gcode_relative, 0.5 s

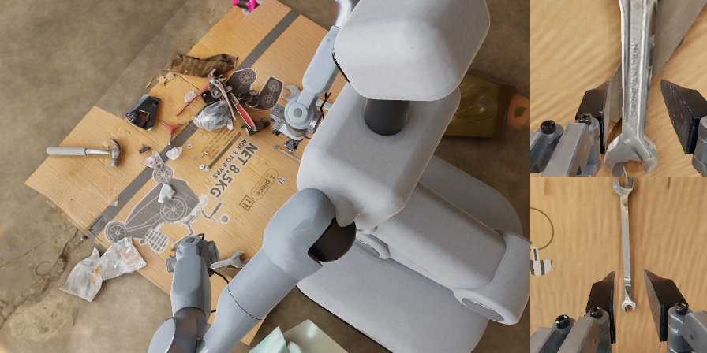R 195 -120 70, -1 1 -100, 1 -100 -1, 23. L 228 375 55, -1 1 -100, 71 -70 -1, 37. Camera 16 368 1450, 15 -24 -96, -85 -53 0

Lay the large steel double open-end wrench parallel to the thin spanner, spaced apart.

T1 G91 G1 X0.0 Y0.0 Z0.0 A0.0 B0.0 C0.0 S23.3
T2 G91 G1 X0.5 Y-2.7 Z-11.9 A1.1 B1.2 C0.0 S35.7
